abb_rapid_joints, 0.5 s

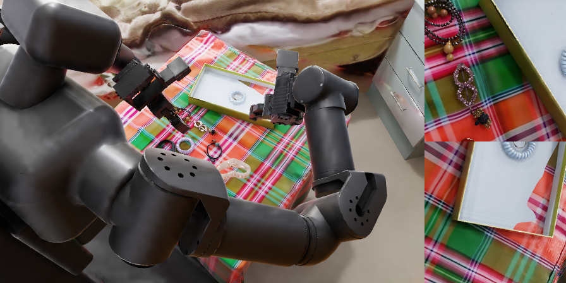R joints -53 -43 51 -98 -100 73 -41, 481 -158 117, 33 21 -92, 50 -87 -2, 63. L joints -38 47 -66 -120 105 38 64, 351 77 53, 37 -19 -91, -34 -94 5, 65. Camera -86 -389 990, 40 32 -86, 62 -79 0
T_ROB_R: MoveAbsJ [-52.9,-43.5,50.6,-97.5,-100.1,73.0,-40.5], vmax, fine, tool0;
T_ROB_R: g_MoveTo 62.9;
T_ROB_L: MoveAbsJ [-38.0,47.4,-66.3,-120.1,105.3,38.4,63.7], vmax, fine, tool0;
T_ROB_L: g_MoveTo 64.9;

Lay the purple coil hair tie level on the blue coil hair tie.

T_ROB_R: MoveAbsJ [-53.6,-49.7,51.5,-101.3,-108.2,70.3,-46.0], vmax, fine, tool0;
T_ROB_R: g_MoveTo 62.6;
T_ROB_L: MoveAbsJ [-34.4,42.1,-68.5,-121.3,101.7,35.8,70.6], vmax, fine, tool0;
T_ROB_L: g_MoveTo 65.6;
